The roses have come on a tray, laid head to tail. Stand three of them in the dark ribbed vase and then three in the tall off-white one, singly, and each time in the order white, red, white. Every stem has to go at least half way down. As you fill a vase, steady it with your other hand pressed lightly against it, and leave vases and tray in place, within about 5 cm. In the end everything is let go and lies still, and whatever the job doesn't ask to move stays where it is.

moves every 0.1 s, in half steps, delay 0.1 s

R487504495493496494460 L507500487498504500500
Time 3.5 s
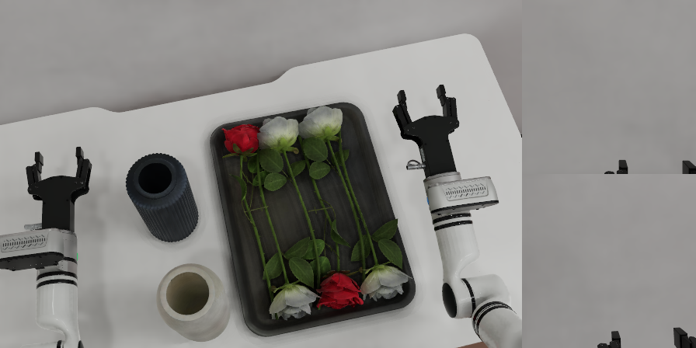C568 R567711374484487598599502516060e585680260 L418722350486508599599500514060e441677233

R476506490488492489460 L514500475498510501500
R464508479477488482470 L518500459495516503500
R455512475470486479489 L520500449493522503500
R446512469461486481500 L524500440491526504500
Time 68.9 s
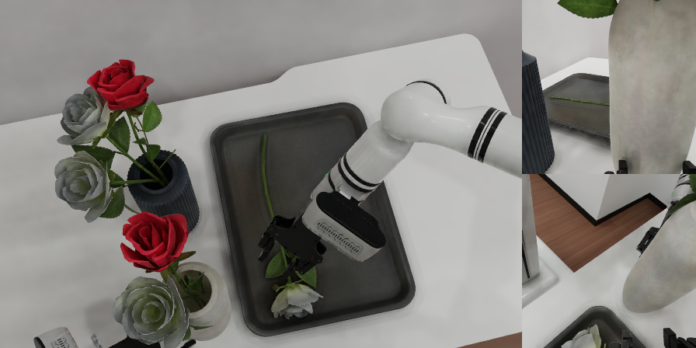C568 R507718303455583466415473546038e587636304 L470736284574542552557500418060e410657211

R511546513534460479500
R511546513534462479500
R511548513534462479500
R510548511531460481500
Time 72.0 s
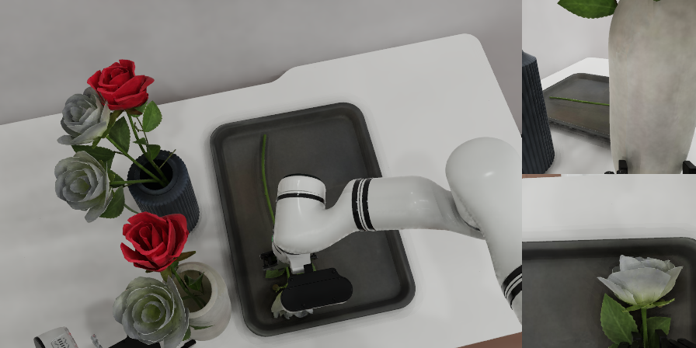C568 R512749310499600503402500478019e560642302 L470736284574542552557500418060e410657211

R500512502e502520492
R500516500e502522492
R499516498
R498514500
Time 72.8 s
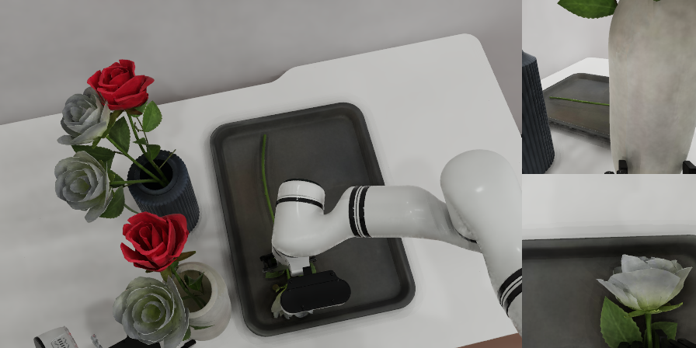C568 R512753310499600503402500478019e560646301 L470736284574542552557500418060e410657211

hold
R498500500500500500482
R498500500500500500482
R500500500500500500492
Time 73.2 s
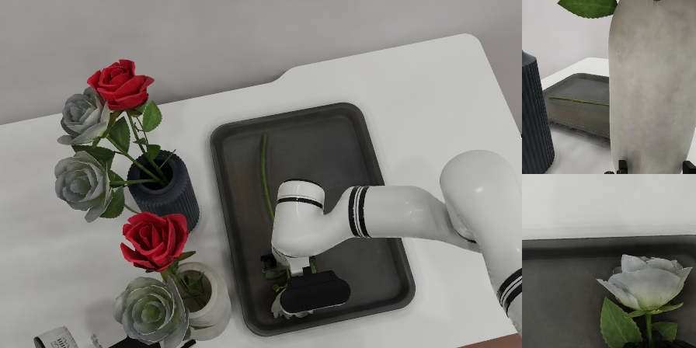C568 R512753310499600503402500479007e560646301 L470736284574542552557500418060e410657211

hold
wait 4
R498480500498502501498
R498460500
R495428497491504504498
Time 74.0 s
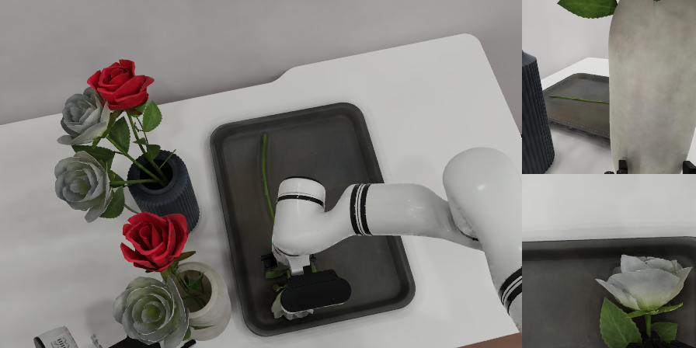C568 R512751310499600502402499479003e561644302 L470736284574542552557500418060e410657211

R492408492484508507498
R485388492477514511498
R481378485470518514498
R478376487466520515498
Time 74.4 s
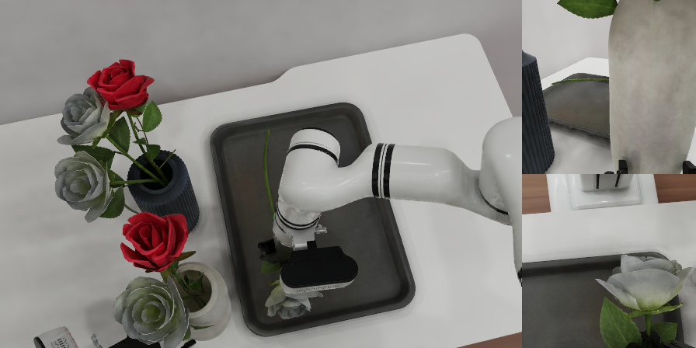C568 R510731307493599488401491487003e565635305 L470736284574542552557500418060e410657211

R478380487464522514498
R480382487463524516498
R479380485463522516498
R478380487463522516498
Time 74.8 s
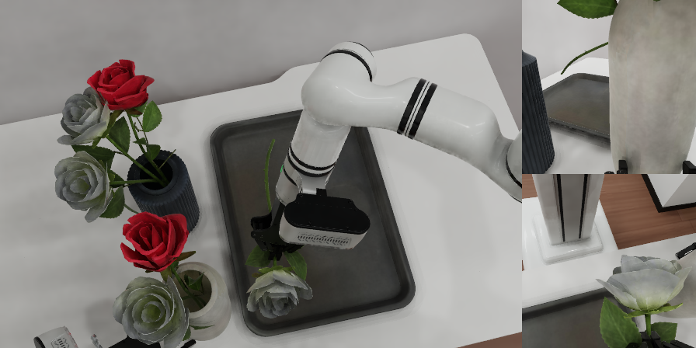C568 R505706304478591465402479506003e569628307 L470736284574542552557500418060e410657211

R477380484463522518498
R479380485465522517498
R479378485465522517498
R477376484465520517498
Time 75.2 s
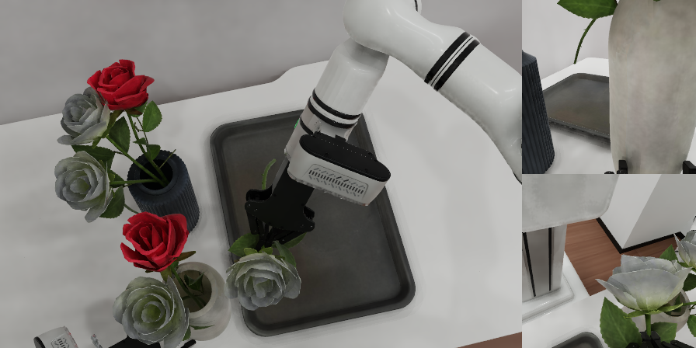C568 R501681300461576447408472527003e571623308 L470736284574542552557500418060e410657211

R479378485464520514498
R477376482465518517498
R479376483467518517498
R477376482465518517498
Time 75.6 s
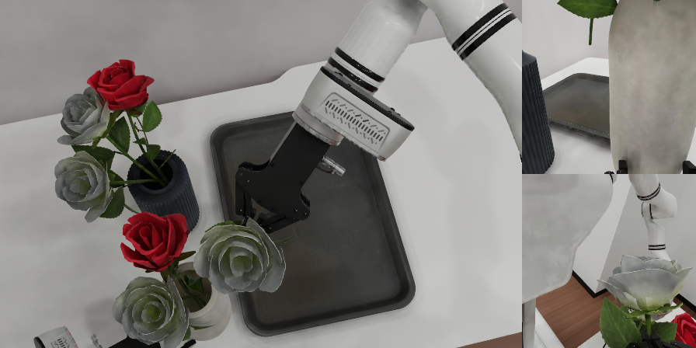C568 R496656296445555437417472548003e573620308 L470736284574542552557500418060e410657211

R476378480465516517498
R469386474463516518498e535500498
R464392469463518518498e544512496
R465434467464516514498
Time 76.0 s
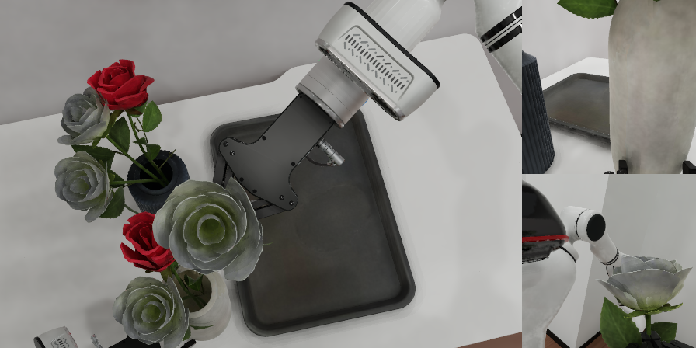C568 R489630291432530434427477565003e578620308 L470736284574542552557500418060e410657211

R463460465467514517498
R470490472475510511498
R480496479482508508498
R490500489491504504498
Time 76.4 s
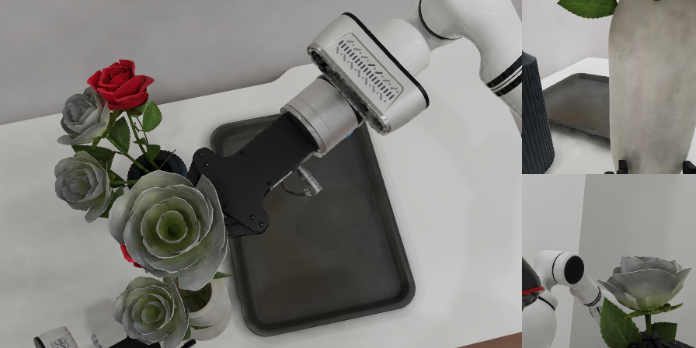C568 R482623286424511436436485575003e585628307 L470736284574542552557500418060e410657211

R499500496
hold
hold
R503512497
R504528491502500500498
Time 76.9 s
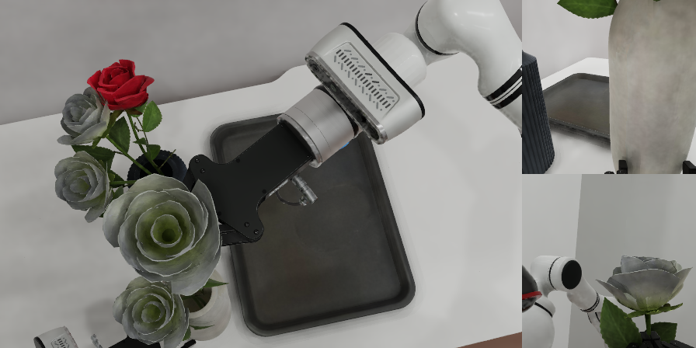C568 R481623285423508437436486576003e586631306 L470736284574542552557500418060e410657211

R503546488 L502500500
R503554486
R502570484
R501580480
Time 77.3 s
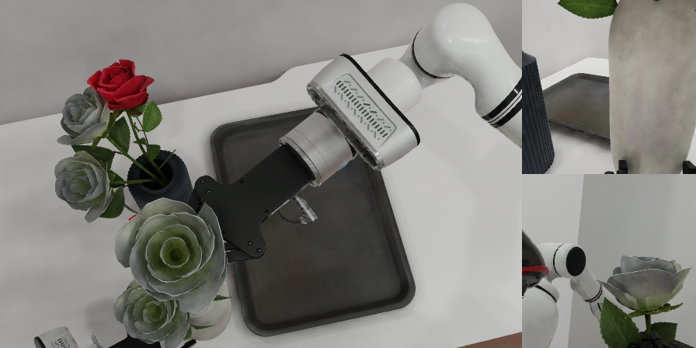C568 R482632282423508437437485576003e588636304 L470736284574542552557500418060e410657211

R501592478500498498498
R502598476
R502604484500496498498
R504606493
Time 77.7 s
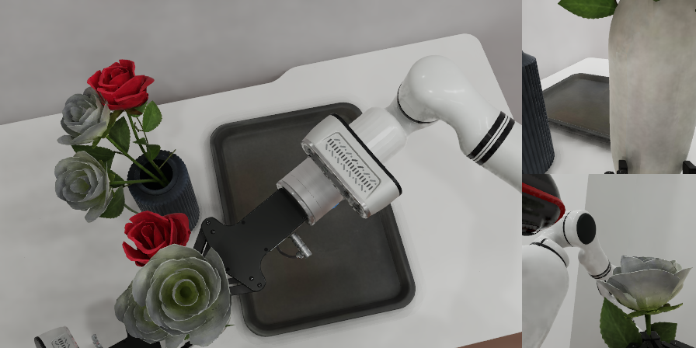C568 R482651278424509436436483575003e588646300 L470736284574542552557500418060e410657211

R502606500499498498498
R499608504499496498498
R496592507
R494578507
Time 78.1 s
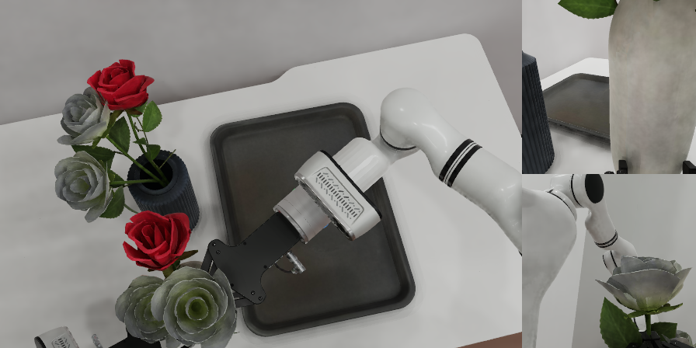C568 R482672279425510435434483573003e582654297 L470736284574542552557500418060e410657211

R495558505
R495548503
R497532503
R500522502
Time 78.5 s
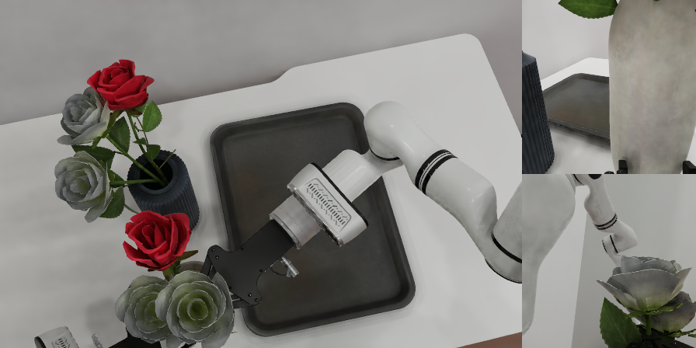C568 R481684280425510435434483573003e574657296 L470736284574542552557500418060e410657211

R500510500
R500504498
hold
hold
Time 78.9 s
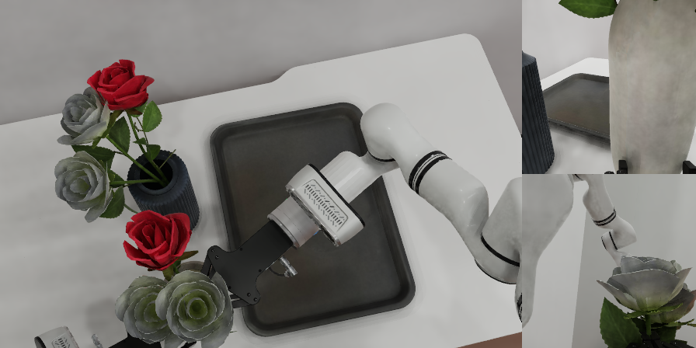C568 R481686281425510435434484573003e571657296 L470736284574542552557500418060e410657211

hold
hold
R502502499502498500536
R502500500502498500536
R502500500500500500527
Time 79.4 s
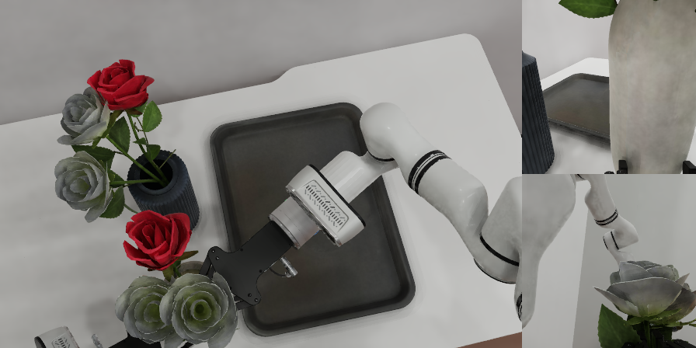C568 R481686281425510434433483573020e571657296 L470736284574542552557500418060e410657211

R500500500500500500509
hold
hold
hold
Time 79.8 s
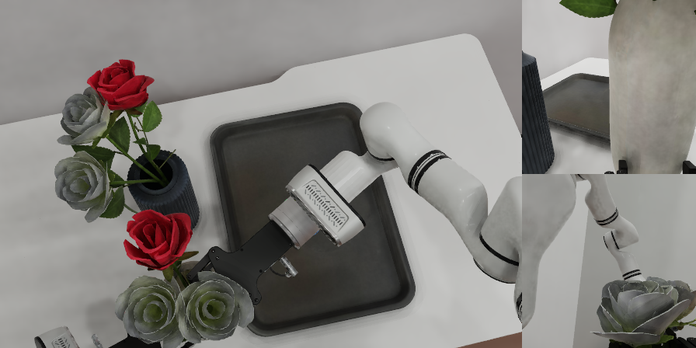C568 R481686281425510434433483573038e571656296 L470736284574542552557500418060e410657211

hold
R517500514500504500500
R535500527500506500500
R554500539500522500500 L495500497
R563496546502534500500 L489500493
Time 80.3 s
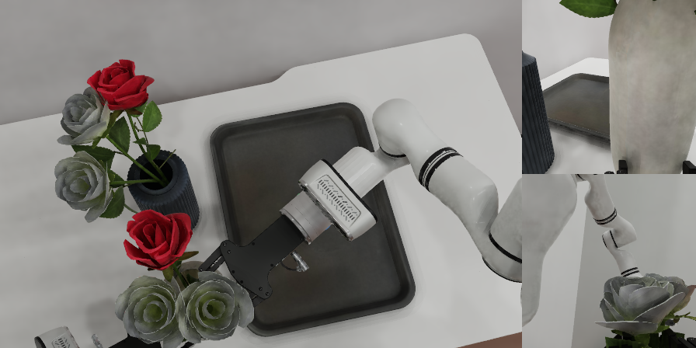C568 R485686284423511437436483575038e577657295 L470736284574542552557500418060e410657211

R572500544502544500500 L474500481
R569500541500548502500 L461500474
R562500535498544501500 L452502470
R552498533498538501500 L450502470
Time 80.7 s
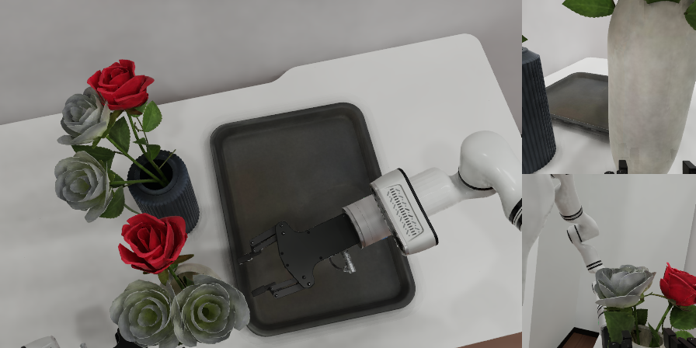C568 R499686292408511463462483591038e603661283 L466736280575542552557500418060e410657210

R537498527500528502500 L459502474
R530498521500518500500 L469500482
R516496512500510500500 L483498492
R505498505 L490500498
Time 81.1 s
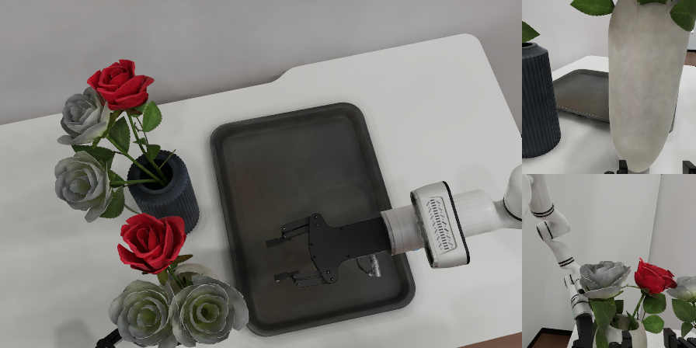C568 R506686297403510479478483596038e613661272 L459736275575542552557500418060e409656209

hold
hold
hold
hold
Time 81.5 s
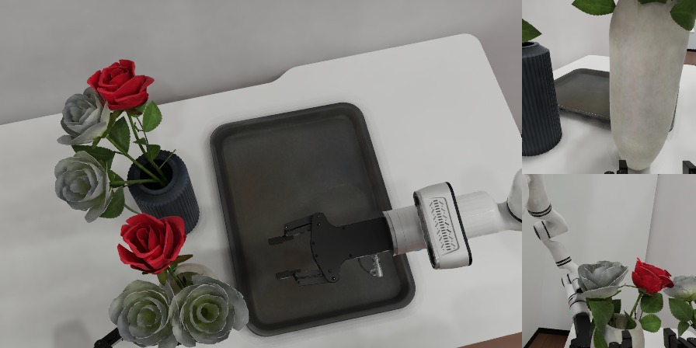C568 R506686297403510480479483596038e614661271 L459736275574542552557500418060e409656209

hold
hold
hold
hold
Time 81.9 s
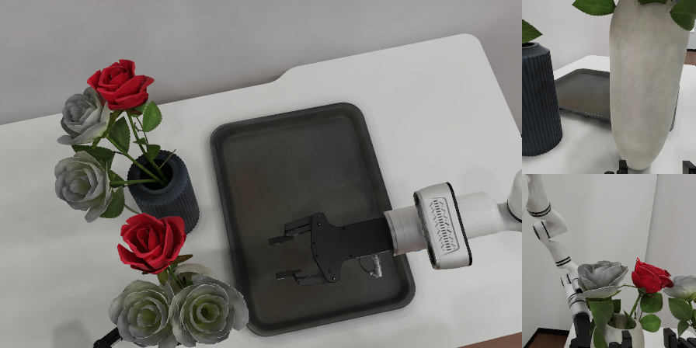C568 R506686298402510480479484596038e614661271 L458736275574542552557500418060e409656209

hold
hold
hold
hold
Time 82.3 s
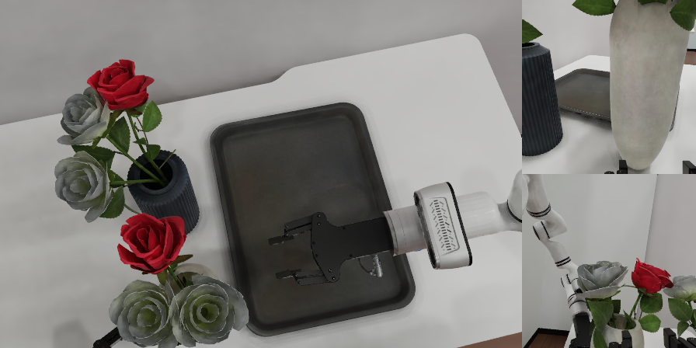C568 R506686298402510481479484596038e614661271 L458736275574542552557500418060e409656209

hold
hold
hold
hold
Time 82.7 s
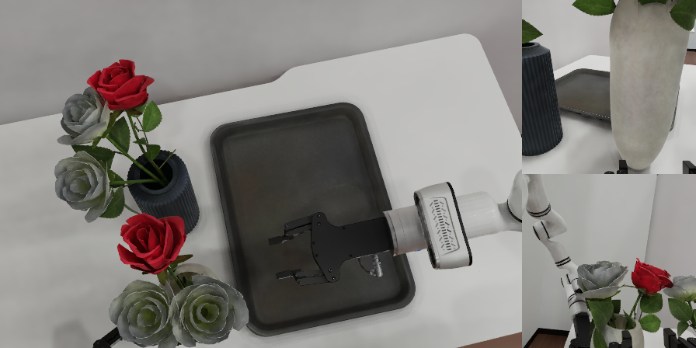C568 R506686298402510481479484596038e614661271 L458736275574542552557500418060e409656209

done
